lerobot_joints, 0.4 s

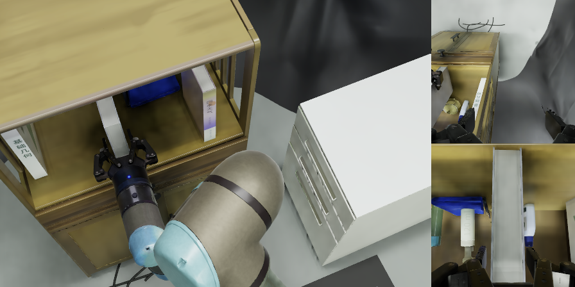R joints 121 -45 116 -234 -122 10, 581 34 133, 96 -3 -26, 3 100 -1, 54. L joints 72 -126 111 -103 -83 -15, 375 356 435, 48 -2 -88, 1 100 -2, 88. Camera -12 37 1215, 41 -17 -89, -38 -93 0
{"right_j1.pos": 121.0, "right_j2.pos": -44.9, "right_j3.pos": 115.9, "right_j4.pos": -233.9, "right_j5.pos": -122.1, "right_j6.pos": 9.7, "right_grip.pos": 62, "left_j1.pos": 72.1, "left_j2.pos": -126.4, "left_j3.pos": 111.2, "left_j4.pos": -103.3, "left_j5.pos": -83.3, "left_j6.pos": -15.4, "left_grip.pos": 100}

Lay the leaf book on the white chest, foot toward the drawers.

{"right_j1.pos": 120.6, "right_j2.pos": -44.7, "right_j3.pos": 115.2, "right_j4.pos": -233.5, "right_j5.pos": -121.8, "right_j6.pos": 9.5, "right_grip.pos": 60, "left_j1.pos": 72.1, "left_j2.pos": -126.4, "left_j3.pos": 111.2, "left_j4.pos": -103.3, "left_j5.pos": -83.3, "left_j6.pos": -15.4, "left_grip.pos": 100}
